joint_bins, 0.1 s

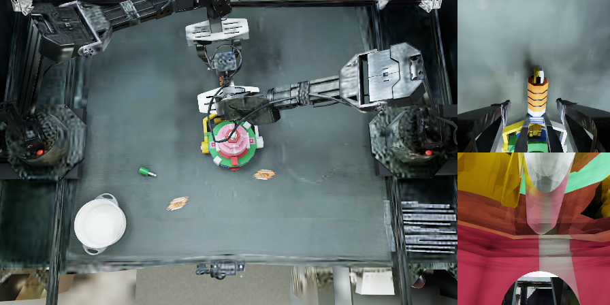R joints -4 32 1 -35 57 100, 123 -1 27, 48 4 -88, -11 99 -1, 24. L joints 31 36 -20 -15 77 -62, 205 16 77, -24 -8 -97, 11 -99 5, 53. Camera -264 -1 990, 24 0 -97, -1 -100 0

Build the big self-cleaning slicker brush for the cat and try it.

128 128 128 128 128 128 160 128 128 128 128 128 128 206
